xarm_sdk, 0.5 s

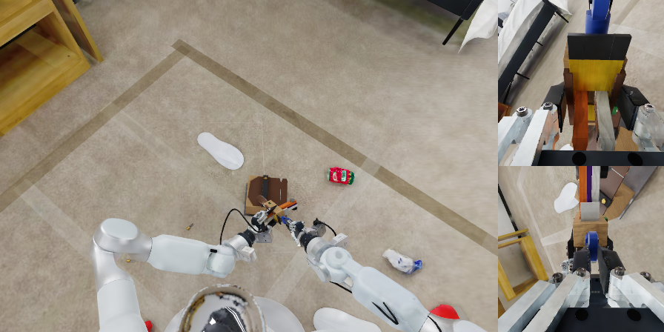R 415 -188 351, 63 39 -67, -62 -26 -74, 7. L 464 -159 298, 67 -68 -30, -62 -28 -73, 44. Camera 80 -30 1531, 43 -2 -90, -1 -100 2
right.set_servo_cartesian([414.8, -187.7, 351.0, -132.4, 4.5, -62.4])
right.set_gripper_position(66)
left.set_servo_cartesian([464.2, -159.1, 298.5, -112.5, -37.4, -121.0])
left.set_gripper_position(391)

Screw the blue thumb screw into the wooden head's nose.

right.set_servo_cartesian([415.5, -188.3, 349.9, -133.5, 11.4, -69.2])
right.set_gripper_position(0)
left.set_gripper_position(0)
